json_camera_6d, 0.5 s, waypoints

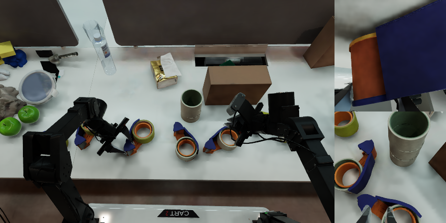R 207 37 709, -55 0 83, 59 -71 39, 16. L -152 138 830, 63 61 48, 60 -78 19, 40. Camera 852, -3 -48 -88
{"right": {"position": [0.207, 0.037, 0.709], "rotation": [-0.591, -0.705, -0.392, 0.588, -0.709, 0.390], "gripper": 0.016}, "left": {"position": [-0.152, 0.138, 0.830], "rotation": [-0.489, -0.174, 0.855, 0.602, -0.777, 0.186], "gripper": 0.040}}

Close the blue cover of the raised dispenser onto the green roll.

{"right": {"position": [0.207, 0.037, 0.709], "rotation": [-0.590, -0.707, -0.390, 0.590, -0.707, 0.390], "gripper": 0.014}, "left": {"position": [-0.152, 0.141, 0.832], "rotation": [-0.488, -0.166, 0.857, 0.602, -0.775, 0.192], "gripper": 0.000}}
